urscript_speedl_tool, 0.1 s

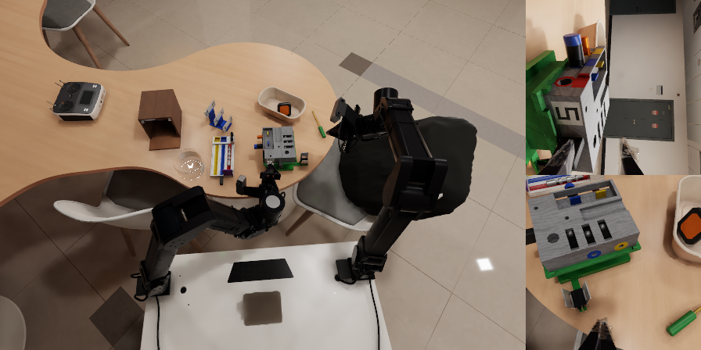R 206 757 550, -72 64 27, 35 0 94, 0. L 13 810 453, 4 13 99, 8 -99 12, 30. Camera 927, -1 88 47, 100 1 0

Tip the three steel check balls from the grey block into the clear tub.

speedl(in_tool([0.000, 0.000, 0.000, 0.00, 0.00, 0.00]), a=5) # right
rq_move(255) # right
speedl(in_tool([-0.072, -0.038, -0.011, 0.03, -0.03, -0.08]), a=5) # left
rq_move(149) # left
